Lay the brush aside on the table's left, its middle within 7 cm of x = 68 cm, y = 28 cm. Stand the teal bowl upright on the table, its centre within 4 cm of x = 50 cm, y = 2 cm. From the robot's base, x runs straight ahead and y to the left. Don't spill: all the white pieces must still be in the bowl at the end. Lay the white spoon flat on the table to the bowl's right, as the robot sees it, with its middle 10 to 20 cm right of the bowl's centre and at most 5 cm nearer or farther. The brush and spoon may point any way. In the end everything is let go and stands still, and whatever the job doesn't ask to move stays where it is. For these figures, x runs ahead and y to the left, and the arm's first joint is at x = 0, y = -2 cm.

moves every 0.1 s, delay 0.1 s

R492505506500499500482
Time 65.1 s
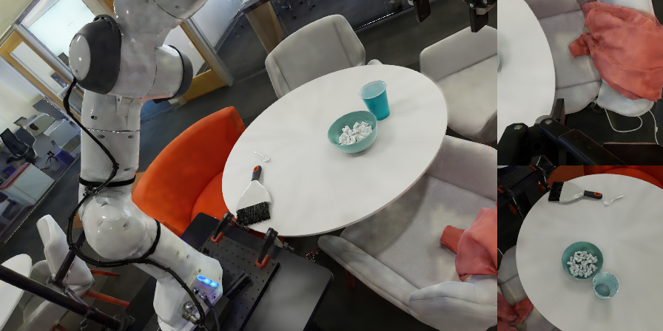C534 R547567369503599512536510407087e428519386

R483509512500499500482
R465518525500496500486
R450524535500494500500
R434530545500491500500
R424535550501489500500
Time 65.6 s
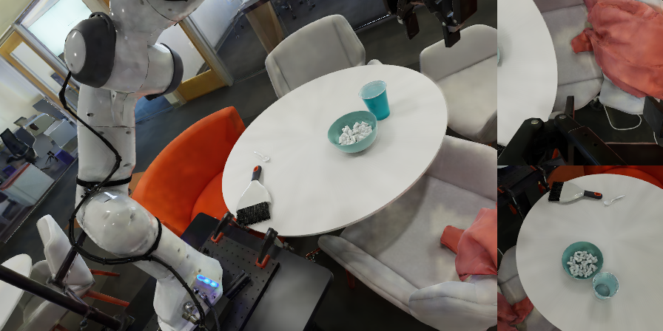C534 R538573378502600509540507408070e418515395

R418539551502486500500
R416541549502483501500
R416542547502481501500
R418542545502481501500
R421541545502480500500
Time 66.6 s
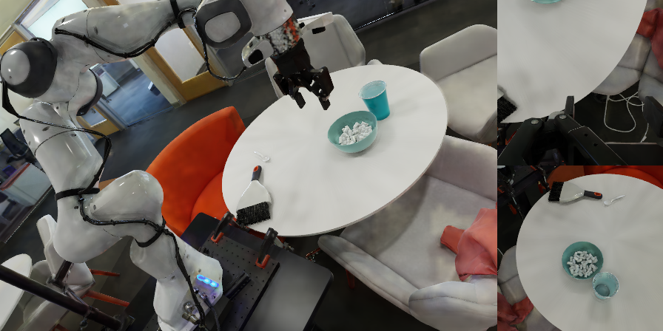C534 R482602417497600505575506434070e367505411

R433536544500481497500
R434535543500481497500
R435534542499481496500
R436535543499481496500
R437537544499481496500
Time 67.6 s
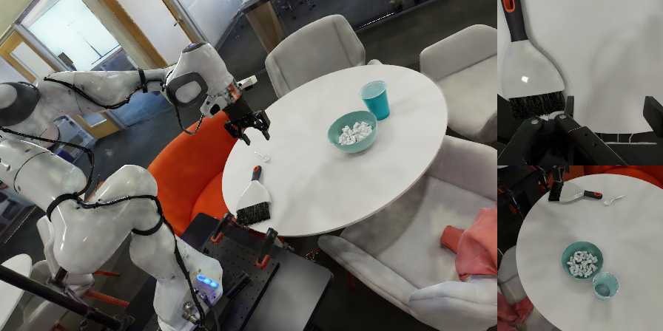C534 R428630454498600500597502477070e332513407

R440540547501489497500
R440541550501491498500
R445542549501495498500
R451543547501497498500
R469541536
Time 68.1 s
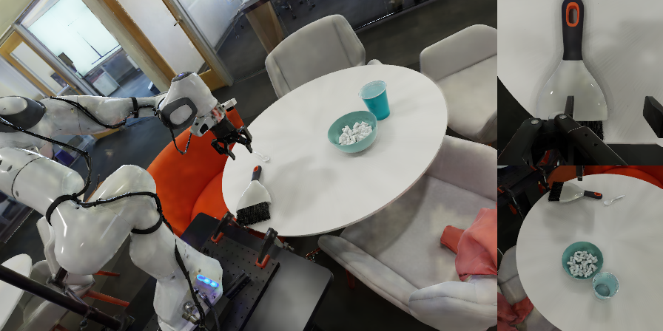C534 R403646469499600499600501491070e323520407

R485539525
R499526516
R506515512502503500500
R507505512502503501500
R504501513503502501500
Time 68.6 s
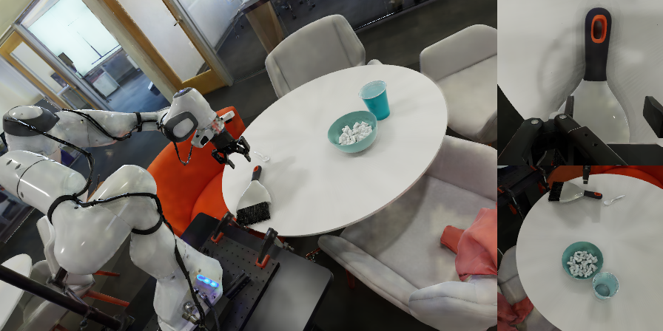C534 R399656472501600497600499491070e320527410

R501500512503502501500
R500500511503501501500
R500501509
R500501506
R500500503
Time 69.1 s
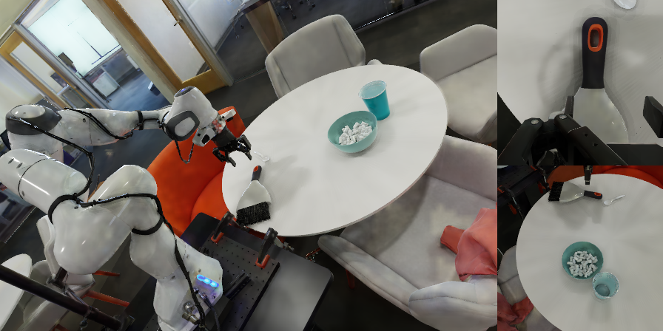C534 R399656475501600500600499490070e321527411

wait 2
R498499499
R498499499
R498499499
R498499499
R498499499
R499499499
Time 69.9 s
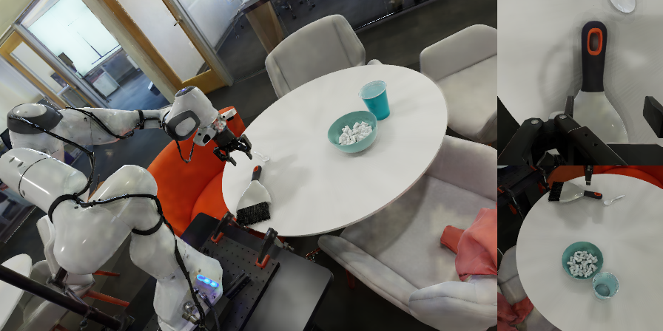C534 R399656476501600500600499490070e322527412

hold
R500500498
R500500497
R501500497
R501500497
R500500498
hold
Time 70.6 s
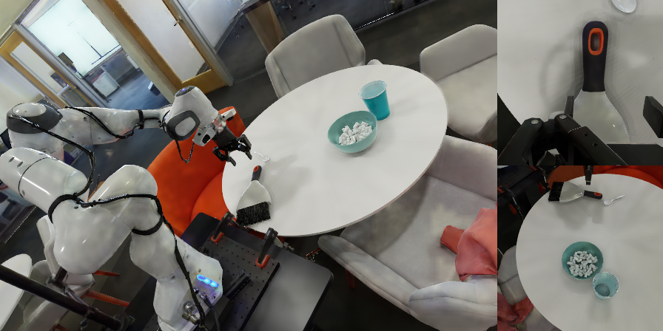C534 R399656475500600500600500490070e322527412

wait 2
R499508498
R497516496
R496531494
R497542494
R501548495
R506550496499501499500
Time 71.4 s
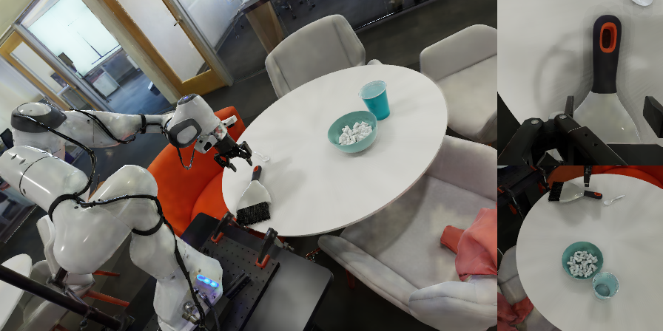C534 R395665473499600501600502491070e322529414

R509545500
R511541504
R511534506
R511529506
R511525506
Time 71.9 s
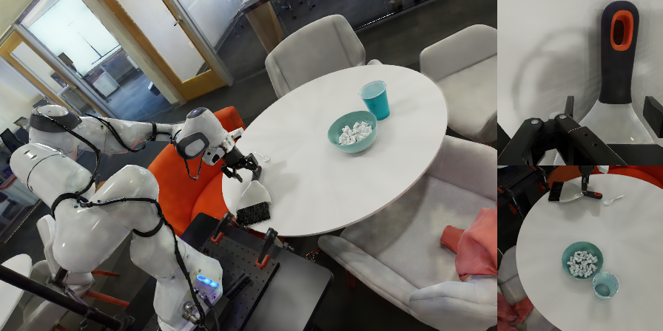C534 R395676472498600501599502490070e323535418

R510522505
R510518504
R510515504
R510513503
R510512503
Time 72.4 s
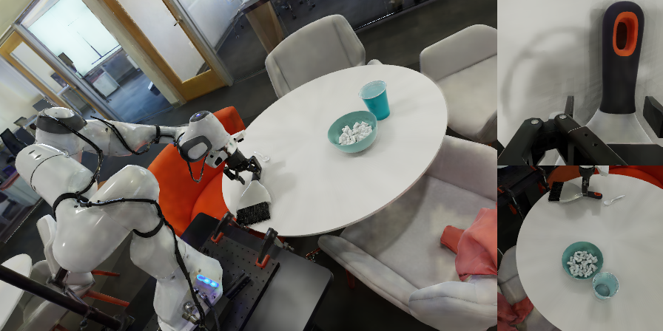C534 R395679472499600501599502490070e323538420

R510512503
R510512503
R509511502499500498460
R507509501499500499460
R503506501499500499460
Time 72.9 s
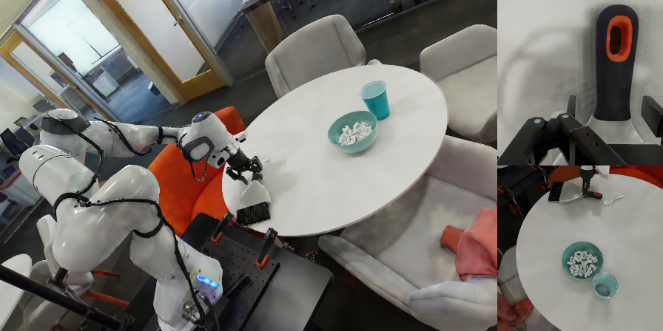C534 R398682473500600500599500490056e323540421

R500502500499500500460
R497500500500500501460
R496498500500501501463
R496491499500501501463
R496485499500501501464
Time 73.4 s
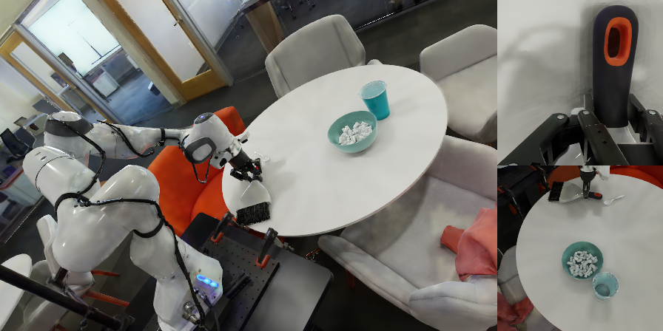C534 R399683473501600500600499490036e323542422

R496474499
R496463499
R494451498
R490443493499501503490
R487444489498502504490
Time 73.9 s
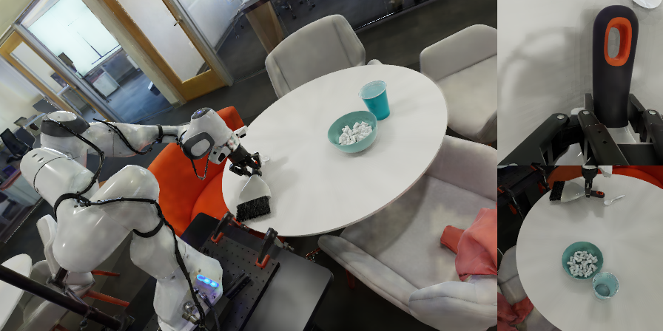C534 R401675476504600501600496492036e322540420

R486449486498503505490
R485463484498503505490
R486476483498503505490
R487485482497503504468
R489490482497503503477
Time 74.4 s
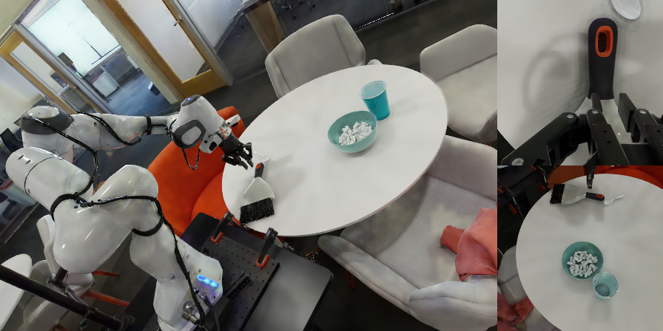C534 R400665477503600502600498492015e322532416

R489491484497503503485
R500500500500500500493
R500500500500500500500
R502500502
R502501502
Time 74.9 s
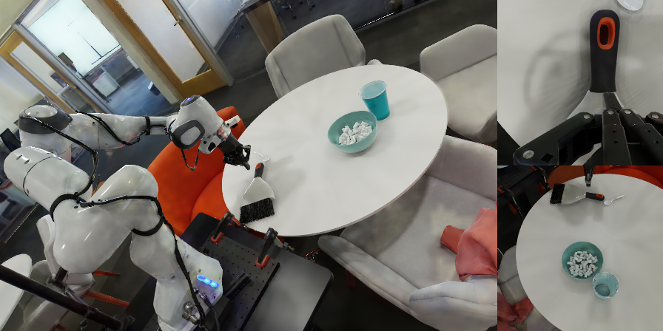C534 R400664475502600501600498491000e322531415

R503508503500500500540
R505516504500499501540
R506528504500499501540
R507537506500499501540
R509539508501499501540
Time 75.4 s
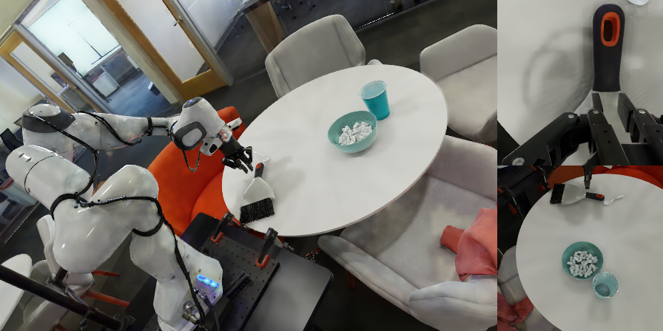C534 R399669474500600499600500491031e323533417

R510538509501498499538
R510533509501498498529
R509528509502498498519
R507523509502498498510
R507520509502499498500
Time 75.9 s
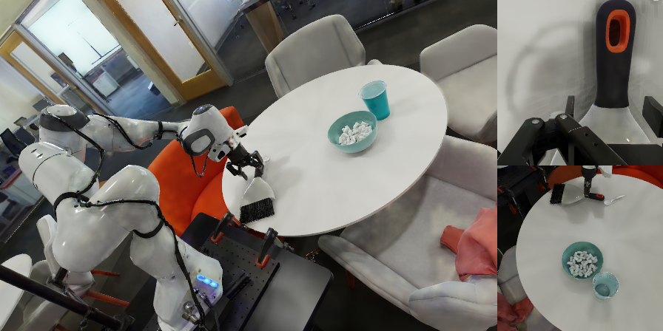C534 R399678474499600498600501491070e326538422

R507515508502499498500
R508512508502499498500
R508510507502499498500
R507509507502499499500
R507509506
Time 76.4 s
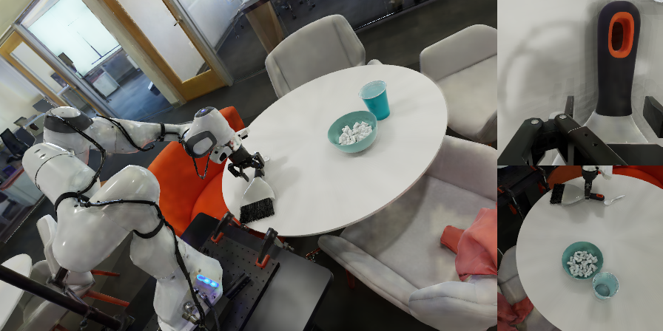C534 R400680475499600498600501491070e326540423

R507509506
R507509504502499499460
R505507503501499499460
R503504502501499499460
R500502502501500499460
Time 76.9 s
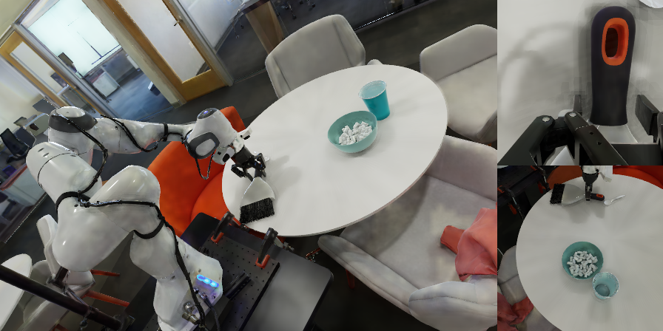C534 R401682476500600500600500492046e327542424

R499501502501500499460
R499500500500500500463
R499494500500500500464
R499488500500500500464
R499478500
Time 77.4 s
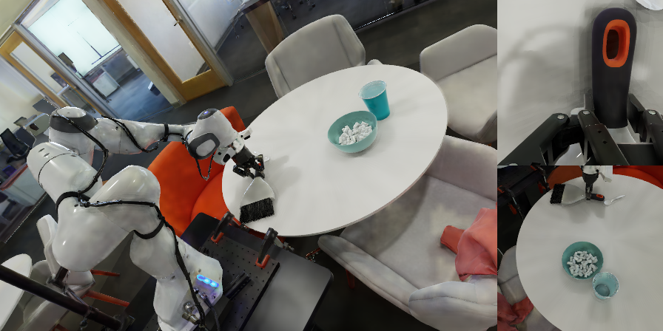C534 R402683476500600500600500492036e327542424

R499467500
R497454498
R494445494
R491446489498501503490
R488450486498502504490
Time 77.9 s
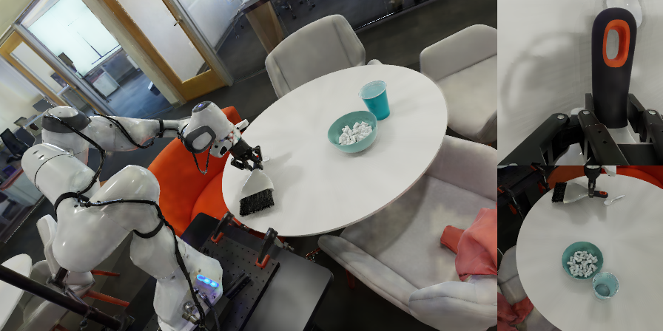C534 R404671480504600503600496495036e326538422

R487465484497503505490
R488478483497503505490
R489487483496503504490
R491491483496503503490
R492491485496503503490
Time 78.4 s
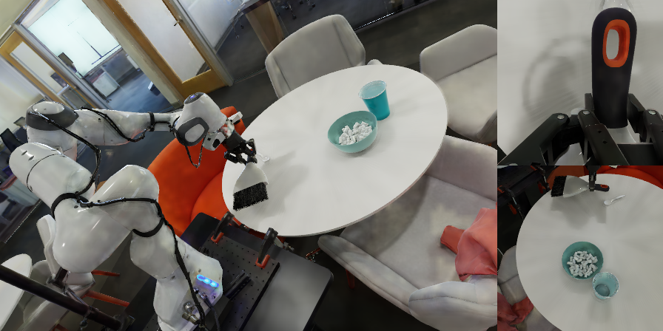C534 R403665480503600503600497494036e325531418

R491491486497502503490
R492491489498502503490
R494492493499501503490
R496495496
R498497499
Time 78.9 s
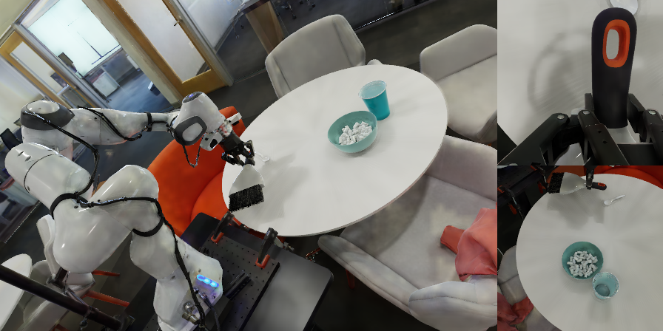C534 R401663476500600500600500492036e325529416

hold
R501501502
R502502502
R502502502
R502502502
R502502502
R502502502
R502502502
R502502502
R502502502
R502502502
R502502502
R502502501
R502502501
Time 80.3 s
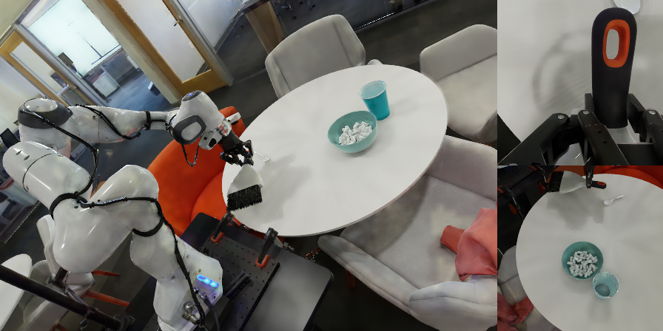C534 R401662476500600501600500492036e326528416

R502502501
hold
hold
hold
hold
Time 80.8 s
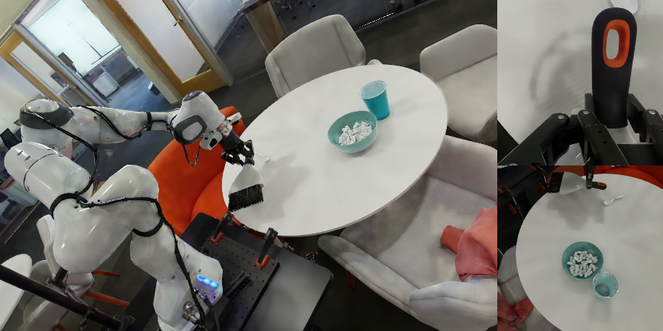C534 R402663476500600500600500493036e326529416

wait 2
R499500509500496500490
R500500517500491500490
R503500535500479500490
R506501549499469500490
R509502565499460500490
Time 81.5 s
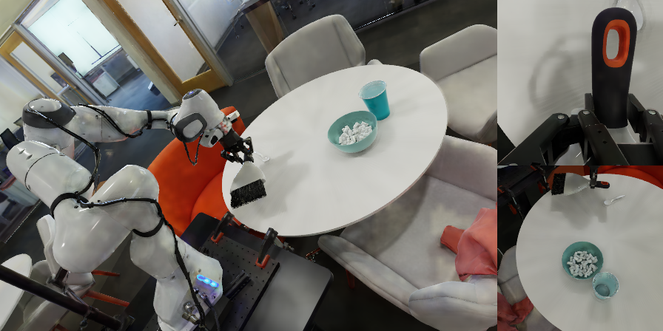C534 R401662484500600501600500508036e328531419

R511504576499454500490
R512505583499451499490
R512507585499450499490
R511508586499450499490
R510509586498449499490
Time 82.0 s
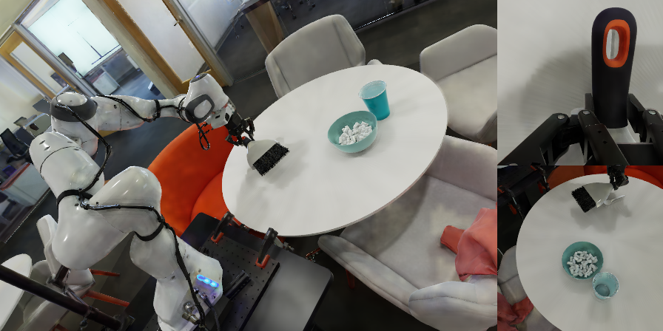C534 R405661513499600502579499562036e340539429

R509517584498454499490
R507525582498459498490
R505538565498471498490
R502550548498480498490
R498552528497488498490
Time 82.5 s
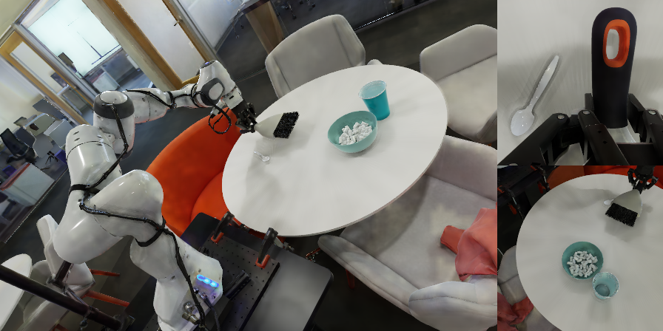C534 R409666539499600502545499589036e355555438

R495549516497492499490
R493538509498495499490
R492528507499496499490
R492519506
R492514506
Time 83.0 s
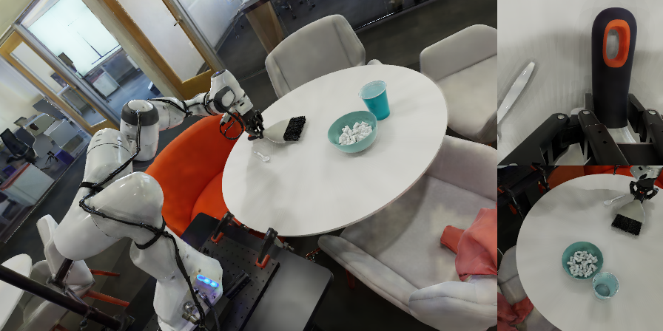C534 R410680541500600500539500592036e362567441

R492510505
R493508505
R493507504
R493507504
R492507503500500500528
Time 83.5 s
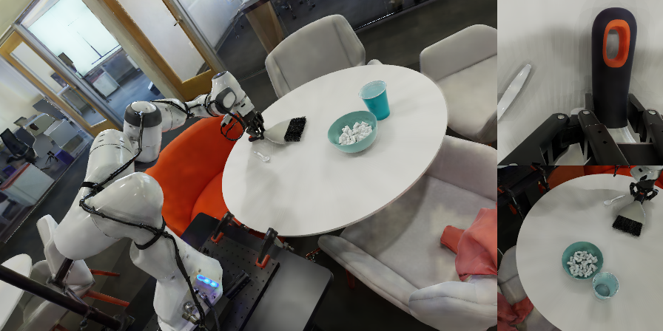C534 R410681542500600500539500592036e363569441

R492507503500500500528
R493506502499500500528
R496505501499500500519e504501500
R498504500499500500510
R500502499
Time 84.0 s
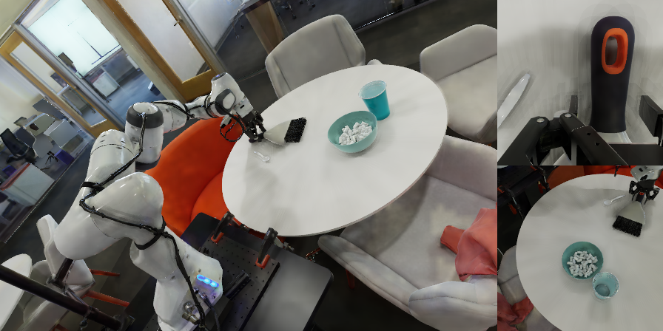C534 R408683543500600499538501592064e364570441

hold
R501499500
hold
hold
hold
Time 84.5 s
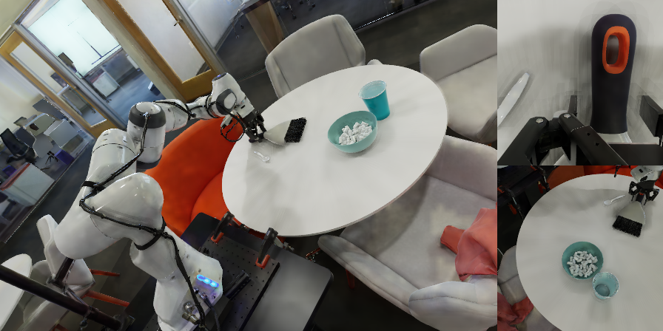C534 R408683543500600499538501592064e365571441

hold
R500498500
R500498499
R500498499
R500498499
R500498499
R500499498
R500499498
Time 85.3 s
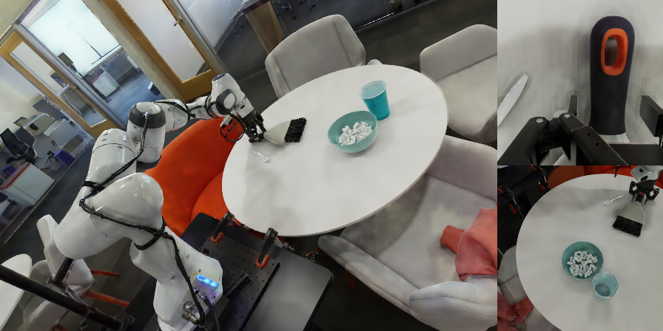C534 R408683543500600500538500592064e365571441

R500500498
R500500498
R500500498
R500500498
hold
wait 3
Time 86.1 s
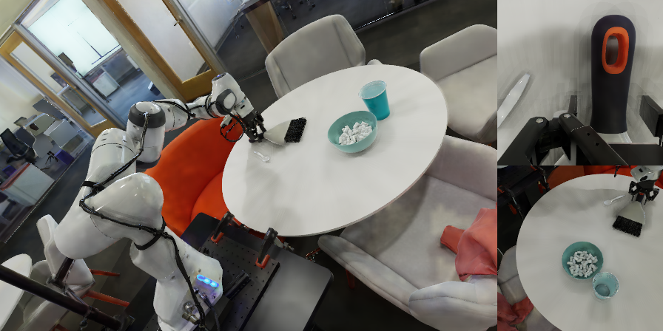C534 R408682543500600500539500592064e364568441

hold
R500489500
R500478500
R499456492500501499500
R497438483500502500500
R494436457499514500500
R491440433499525500500
R489458415499536501476
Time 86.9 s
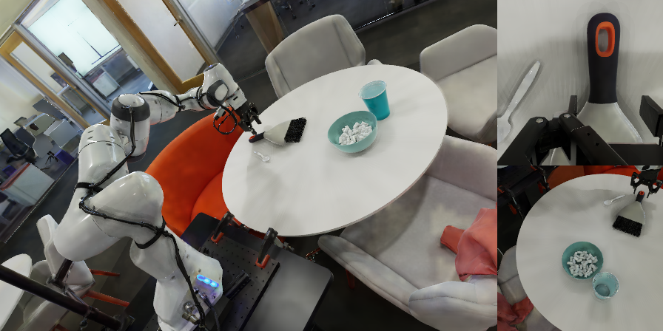C534 R409665538501600500547499588064e357555438

R488473409500543501476
R491485420501541501479
R496489435502537500489
R500489462503526500500
R504488484504516500500
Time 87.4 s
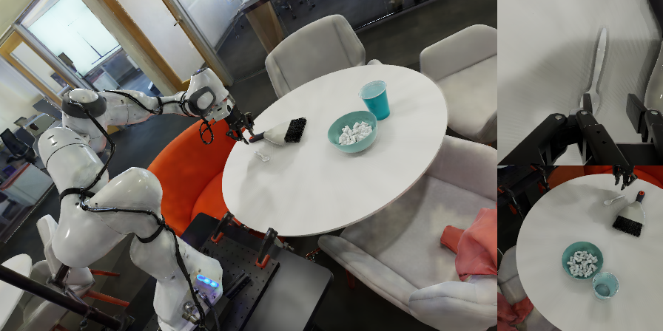C534 R404661510500600495580502560039e342538430

R505487500505509500500
R507487508506506500500
R507487511506505499500
R507488512505504499500
R505490510504503499500
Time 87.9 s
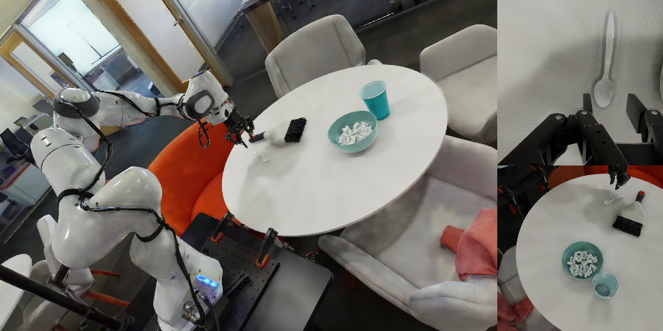C534 R405659508500600498584501554039e340535428

R502493507
R501497504
hold
hold
hold
